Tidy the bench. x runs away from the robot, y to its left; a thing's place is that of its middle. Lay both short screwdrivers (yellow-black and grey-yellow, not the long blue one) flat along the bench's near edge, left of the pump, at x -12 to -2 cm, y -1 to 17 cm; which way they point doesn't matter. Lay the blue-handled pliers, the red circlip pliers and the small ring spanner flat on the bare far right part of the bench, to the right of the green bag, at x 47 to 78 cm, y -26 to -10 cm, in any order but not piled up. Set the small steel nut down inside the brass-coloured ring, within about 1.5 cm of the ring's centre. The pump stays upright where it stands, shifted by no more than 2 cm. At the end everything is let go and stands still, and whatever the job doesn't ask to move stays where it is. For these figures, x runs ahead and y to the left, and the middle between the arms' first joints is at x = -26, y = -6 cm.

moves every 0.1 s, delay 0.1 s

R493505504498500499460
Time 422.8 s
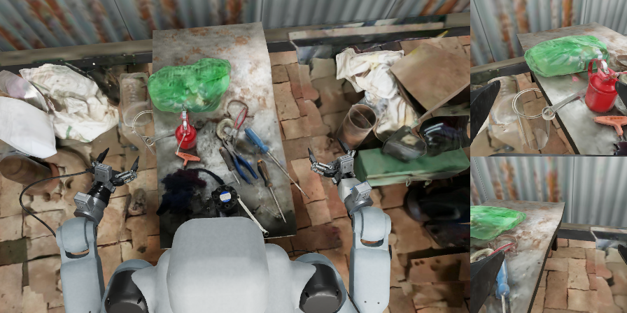C570 R572761365470522593595495532102e591771205 L409759351527526593595509470102e403773200

R486510508495500499460
R476513512493501498460e527491519
R471515514491501497460e533490527
R466519513489501496472
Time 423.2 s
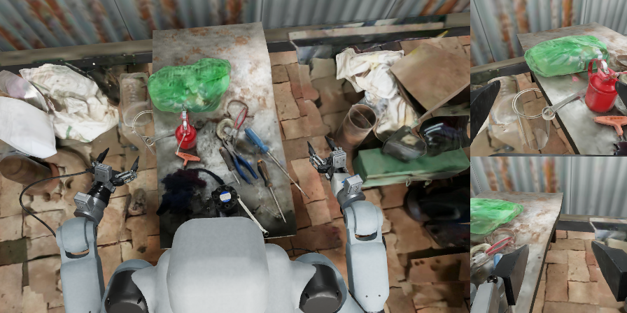C570 R567767369473530591596496529054e598769211 L409759351527526593595509470102e403773200

R468517514489502497485
R467519513488502496500e559455560
R469519513488503496500e546463572
R470518513488505496500
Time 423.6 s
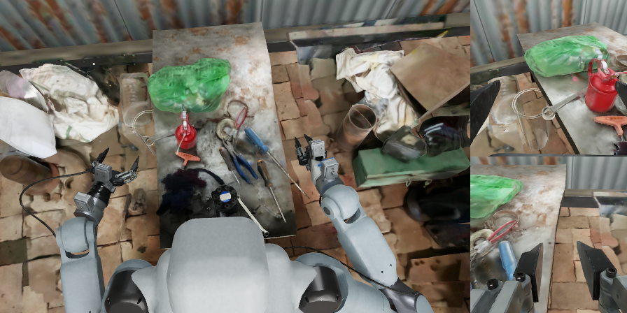C570 R556775374479547586597497525033e617758231 L409759351527526593595509470102e403773200

R471518515488506496500
R470517516489506497500e495502582
R472516517489507497500e482510578
R471517517489508498500
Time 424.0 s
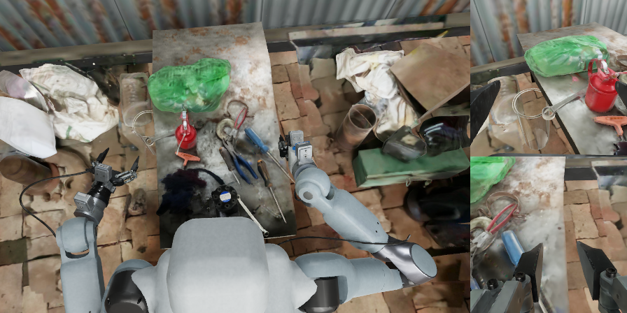C570 R546784378490562578599497515033e620756262 L409759351527526593595509470102e403773200

R471517518489509499500
R471518517490510500500e463510561
R473518518491511500500e490456571
R475518518491511499500
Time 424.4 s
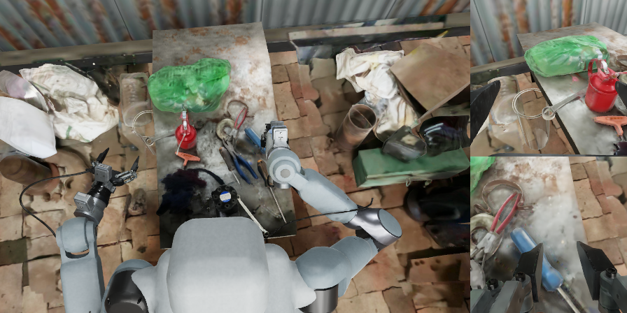C570 R533792383499574568600499502033e606761289 L409759351527526593595509470102e403773200

R481517520492512498500
R478518518493512499500e474447556
R478518519494512499500e467458547
R478517519495512499500
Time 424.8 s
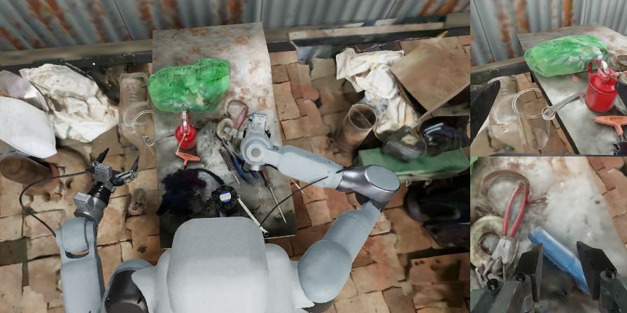C570 R523800388509581557599499485033e600739314 L409759351527526593595509470102e403773200

R478518519496512500500
R488512511498507500500
R491510510499506499500e480484515
R488511510498507500500e476482517
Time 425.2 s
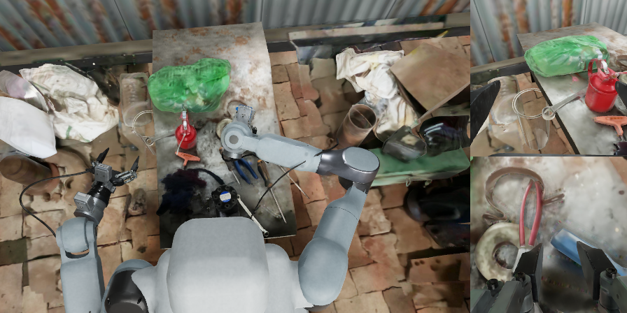C570 R515806392516584552596499472033e587733325 L409759351527526593595509470102e403773200

R485509512499506500500
R494506509500505500500
R494507506500504500500e486486509
R494507504499503499500e486481509
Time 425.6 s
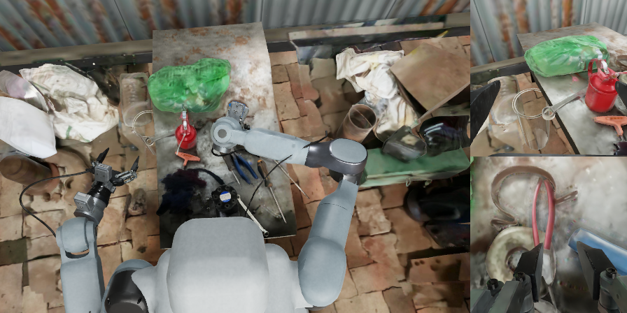C570 R510810395519585549594499465033e579729329 L409759351527526593595509470102e403773200

R494503507500502499500
R496504506500503500500
R496505504e490485506
R495505503e488480507
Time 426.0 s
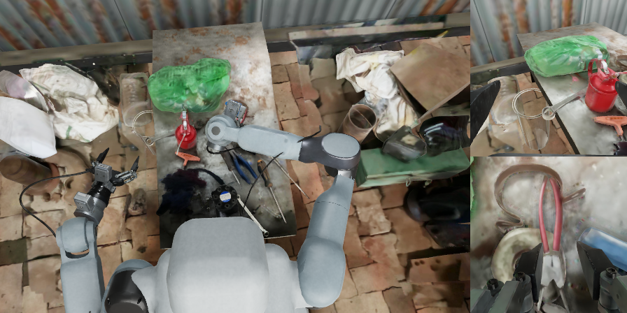C570 R508812397520585548593499462033e574725332 L409759351527526593595509470102e403773200

R497501506501502499500
R497503505
R498503502
R501502500e496493502
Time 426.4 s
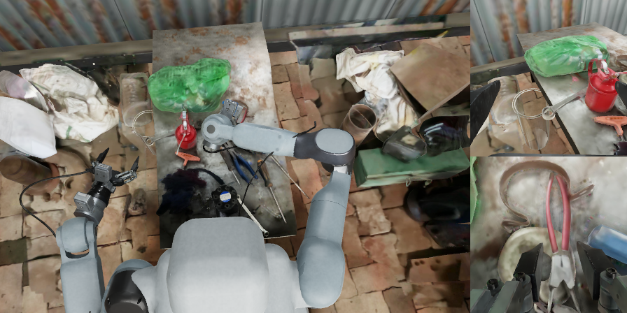C570 R506813398521585548592499461033e571721334 L409759351527526593595509470102e403773200

Re498492502
R501499502
hold
hold
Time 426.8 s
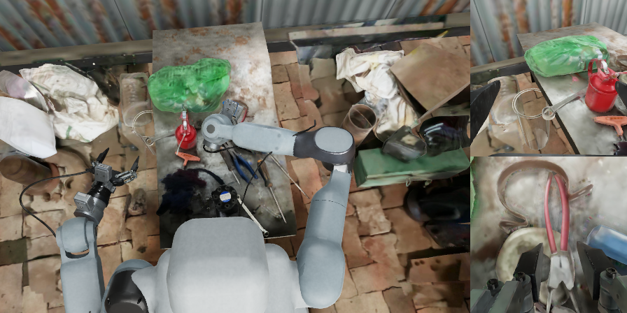C570 R506813398522585547592499460033e570720334 L409759351527526593595509470102e403773200

hold
R499506498500501500500
R499512496
R500510497
R501509499e495496502
R500509501e494495502
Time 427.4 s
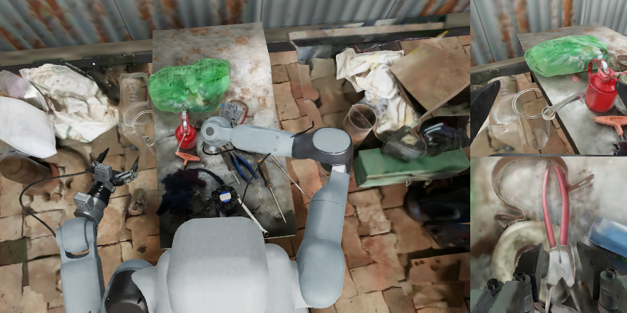C570 R505817397522586547591499460033e569721334 L409759351527526593595509470102e403773200

R501509501
R501507501
R501506500
R501507500
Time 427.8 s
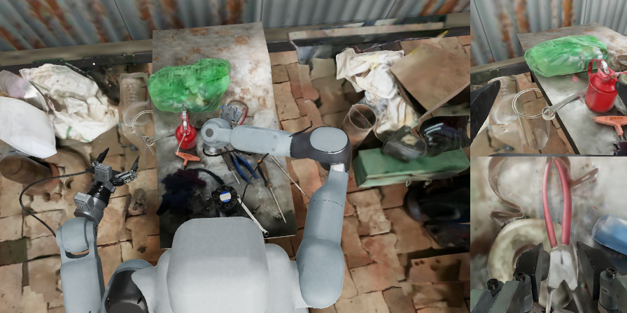C570 R505820397522585547591499460033e568720335 L409759351527526593595509470102e403773200

R501508500
R501507500
R500504501
hold
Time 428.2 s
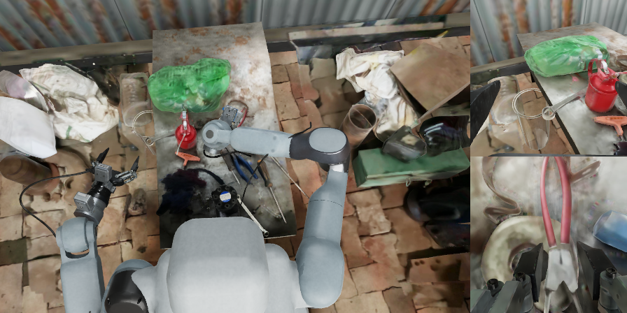C570 R506822397522585547591499460033e568721335 L409759351527526593595509470102e403773200

hold
hold
hold
R501500500500501500466
R501500500500501500466
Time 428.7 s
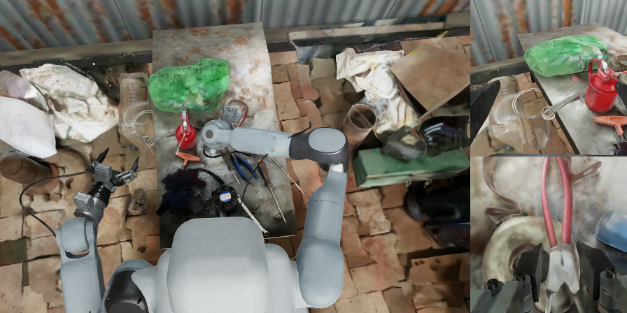C570 R506822397522585547591499459028e568721335 L409759351527526593595509470102e403773200

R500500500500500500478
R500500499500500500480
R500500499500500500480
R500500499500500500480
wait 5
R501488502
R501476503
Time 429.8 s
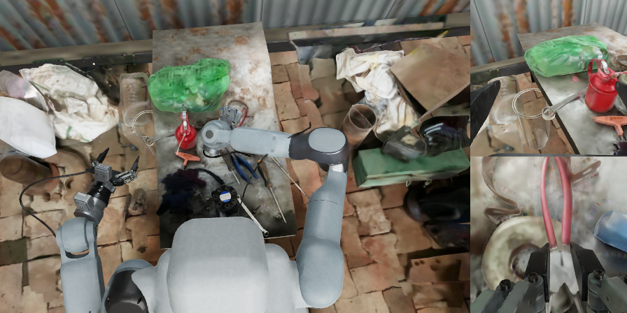C570 R506822397523585547591498459020e568721335 L409759351527526593595509470102e403773200

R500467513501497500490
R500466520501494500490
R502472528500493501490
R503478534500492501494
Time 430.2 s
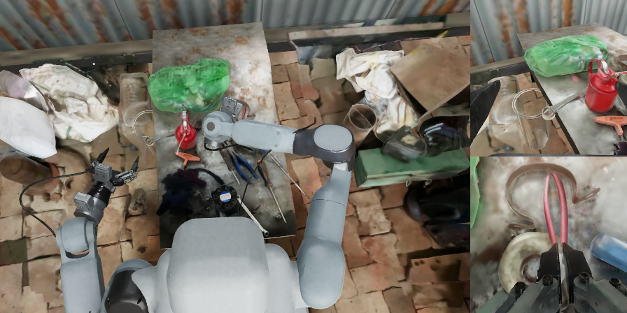C570 R506811402520585548594498465003e570716335 L409759351527526593595509470102e403773200

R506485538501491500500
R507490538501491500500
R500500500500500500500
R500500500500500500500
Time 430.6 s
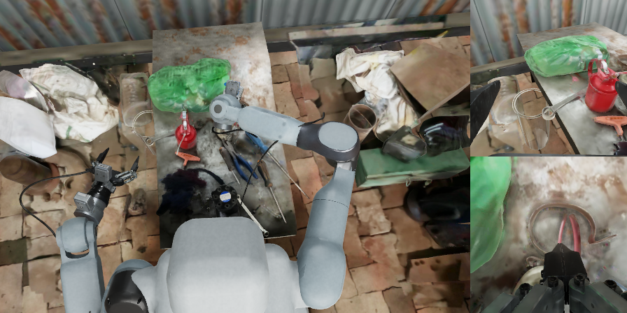C570 R507806414514585550597498476000e571713334 L409759351527526593595509470102e403773200

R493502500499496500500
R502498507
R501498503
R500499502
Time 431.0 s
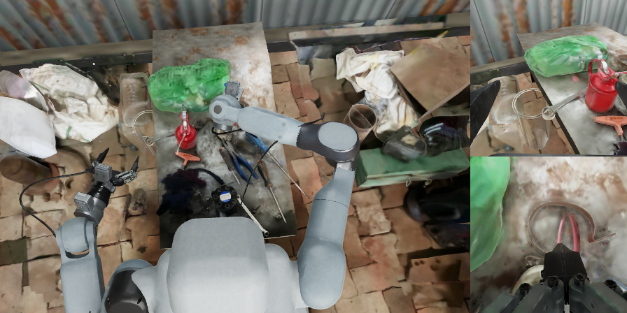C570 R506807413514585550597498477000e571713334 L409759351527526593595509470102e403773200

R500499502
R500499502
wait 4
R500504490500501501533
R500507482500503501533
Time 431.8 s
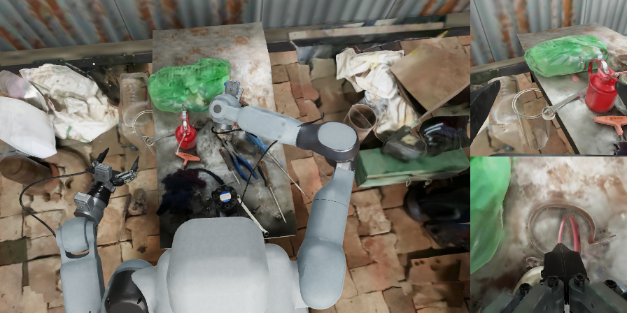C570 R506806413514585550597498477003e571713334 L409759351527526593595509470102e403773200

R500510479500503500526
R499509482500503500508
R500508485
R500506488500502500500
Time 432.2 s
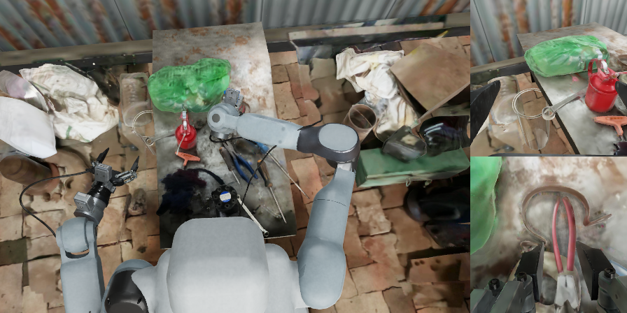C570 R506809407516585550596499472032e572714334 L409759351527526593595509470102e403773200

R501505490
R500504492
R500504492499501500500
R502505492
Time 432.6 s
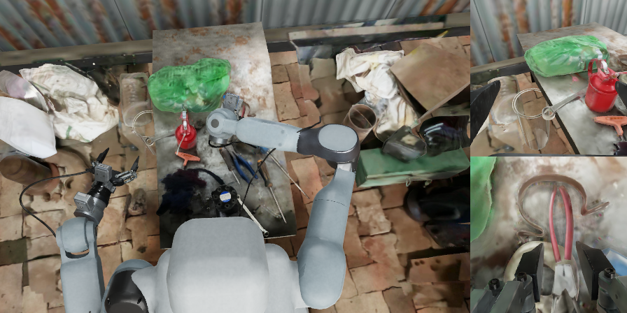C570 R506810404517585550596499471032e572715334 L409759351527526593595509470102e403773200

R501505491500502501500
R500504493
R501502496
R501501498
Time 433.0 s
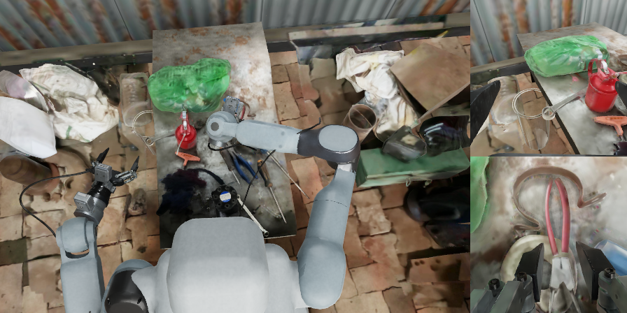C570 R506812402517585550595499469032e572716334 L409759351527526593595509470102e403773200

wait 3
R500509497499500499500
R500515496
R499515497
R499512499
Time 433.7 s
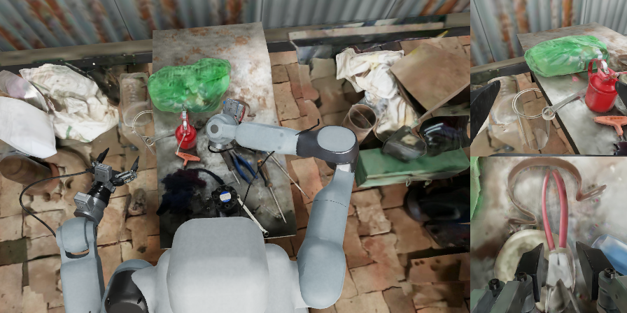C570 R506815400518585549595498469032e572717334 L409759351527526593595509470102e403773200

R498510501
R499510500
R499509501
R499507501
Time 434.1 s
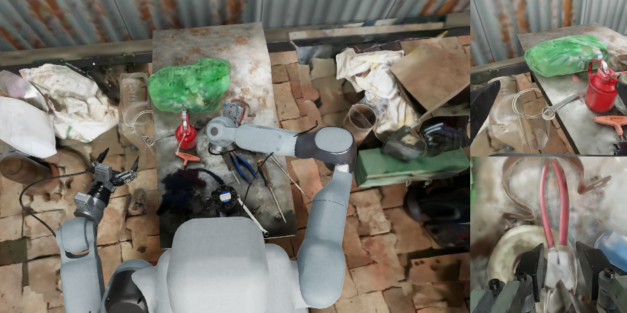C570 R506819400518585549595498469032e571719334 L409759351527526593595509470102e403773200

R499506501
R499507501
R499507501
R499504500
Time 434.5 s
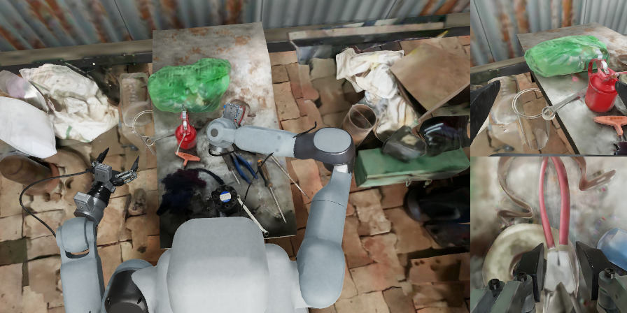C570 R506822400518585549595498469032e571720334 L409759351527526593595509470102e403773200

hold
hold
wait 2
R499500501500501500468
R499500501500501500468
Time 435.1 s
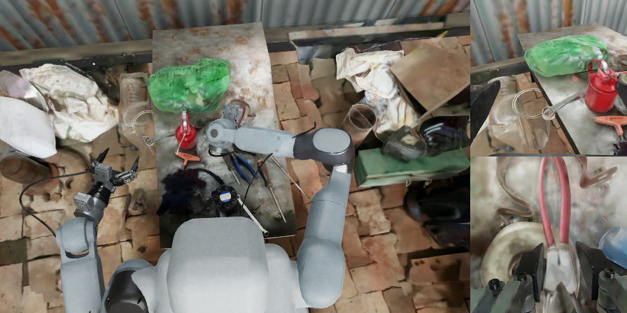C570 R506822400518585549595498469027e571721334 L409759351527526593595509470102e403773200

R500500500500500500478
R500500499500500500480
R500500499499500500480
R500500500499500500480
hold
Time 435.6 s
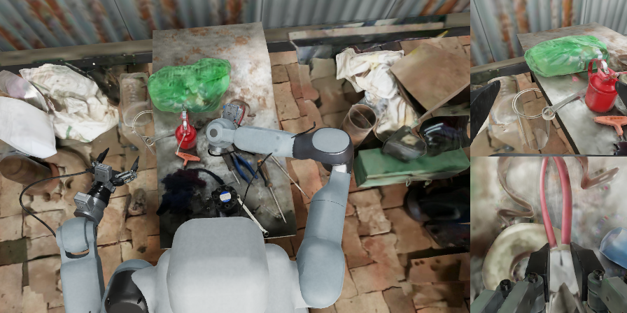C570 R506822400518585549595498469020e570721334 L409759351527526593595509470102e403773200

hold
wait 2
R500497500
R500493500
R500478506501499500490
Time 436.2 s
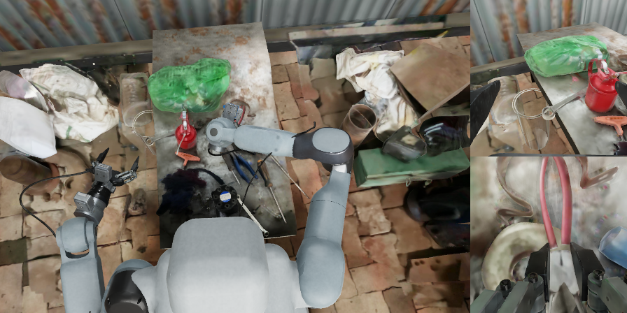C570 R506822400518586548595498468020e570720334 L409759351527526593595509470102e403773200

R498464512501498500490
R499463523502495501490
R500471529502493501490
R506482535501494500490
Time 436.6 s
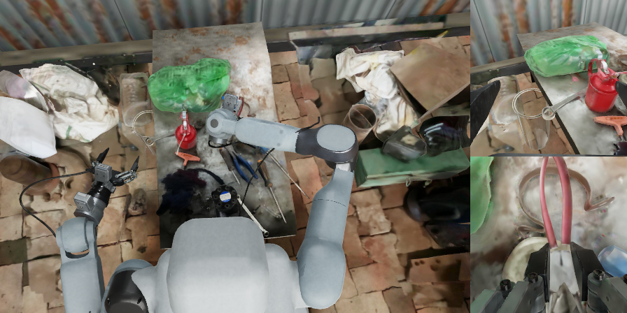C570 R505812405515586549597498474020e571715334 L409759351527526593595509470102e403773200

R505486538501493500490
R506492539501492500490e501505499
R507494540502492500490e501509500
R508500538501493501490
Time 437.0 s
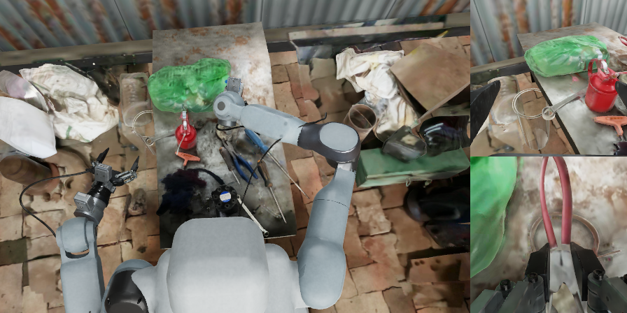C570 R506808419509585551599497486020e572714334 L409759351527526593595509470102e403773200

R510502538500493500490
R509505538500493500490
R508510537501493500490
R508507523501496500490
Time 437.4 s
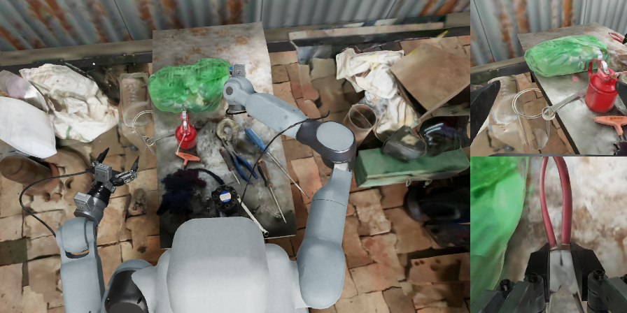C570 R508809434502585552600499498020e569716335 L409759351527526593595509470102e403773200

R506511515500498499490
R500514515500497500490
R501517515500497500490
R504510510
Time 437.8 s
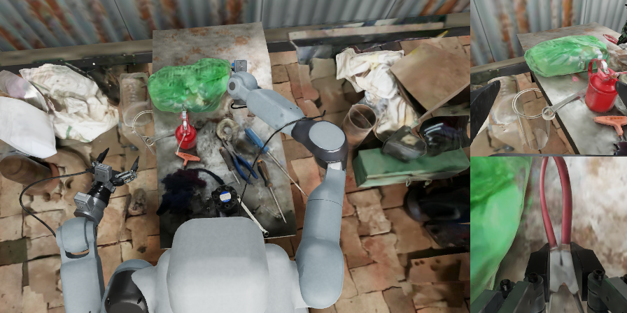C570 R509815440499586552600499504020e565718335 L409759351527526593595509470102e403773200

R503508507
R499509505
R498510504
R500508504
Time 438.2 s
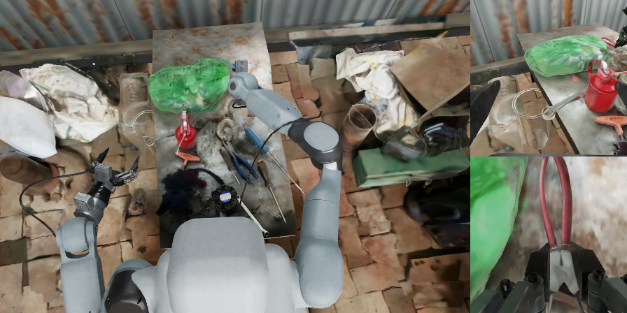C570 R509819443499586552600499504020e563721336 L409759351527526593595509470102e403773200

R500505504
R500505503e494498501
R499508501e494498501
R500508501
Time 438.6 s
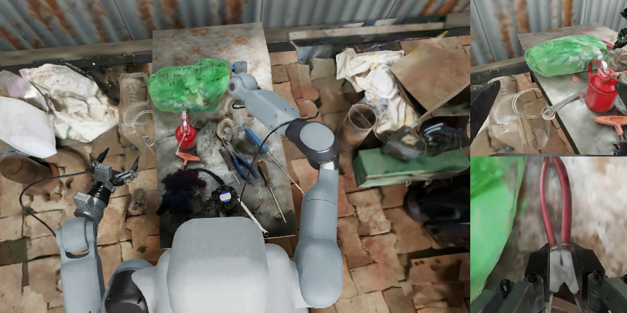C570 R509821444499585552600499504021e561721336 L409759351527526593595509470102e403773200

R500507499
R500507498
R500507497
R501506496
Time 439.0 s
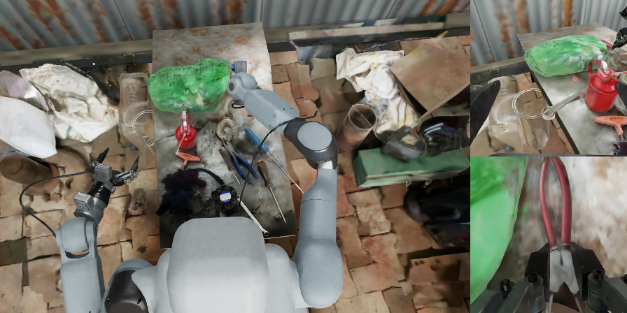C570 R509821445499585553600499504020e559721336 L409759351527526593595509470102e403773200

R501506496
R500506496
R500506496
R500506496
R501506496
R501506496
R500506496
R500506496
R500506496
R501501500
R501496503
R501497507
R502499510
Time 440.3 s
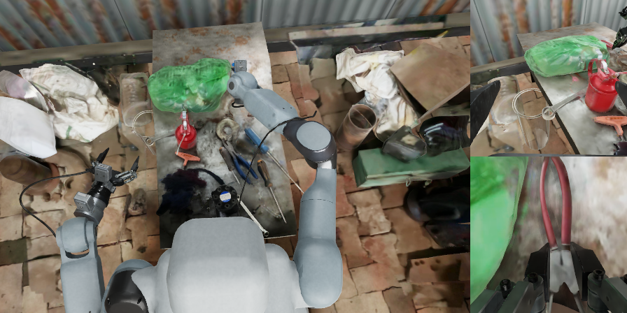C570 R509821445499586552600499504020e558721336 L409759351527526593595509470102e403773200

R502499511
R503500510
R502500506
R502502504
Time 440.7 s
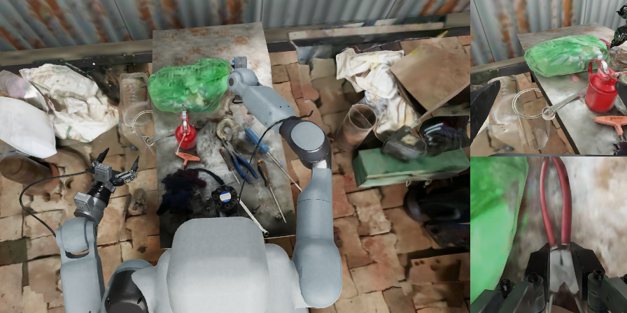C570 R509821449499586552600499504020e555722337 L409759351527526593595509470102e403773200

R502505503
R502507503
R502506500
R502506498
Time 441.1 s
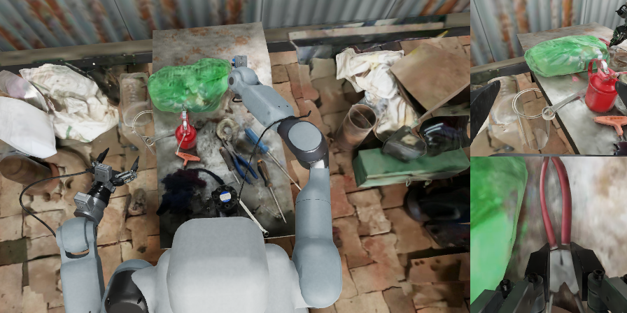C570 R509821451499585553600499504020e554722337 L409759351527526593595509470102e403773200

R502506497
R502506497
R502506497
R502506497
R502506497
R502506497
R502506497
R502506497
R502506497
R502506497
R502506497
R501505494
R500504490
R499504487
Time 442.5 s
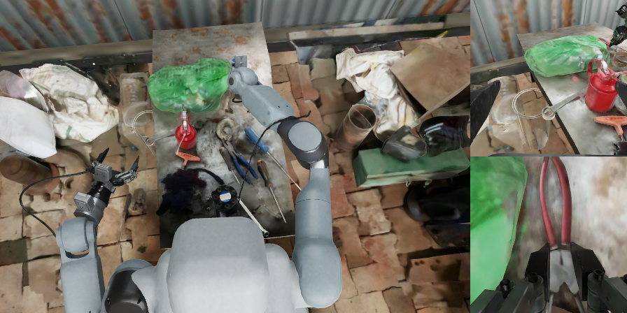C570 R509821450499585553600499504020e554722337 L409759351527526593595509470102e403773200

R497504485
R495504485
R494504486
R494503490
